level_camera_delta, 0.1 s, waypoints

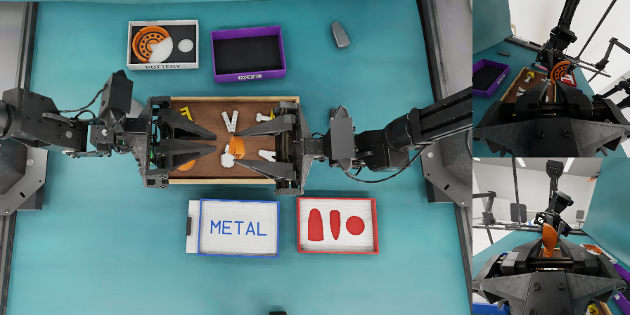R 6 525 122, -98 -18 -2, 0 -7 100, 36. L -49 531 133, 99 17 2, 8 -34 -94, 17. Camera 673, 0 98 20, 100 0 0

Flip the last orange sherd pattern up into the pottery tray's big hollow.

R500500500500500500464 L515502503499499501501
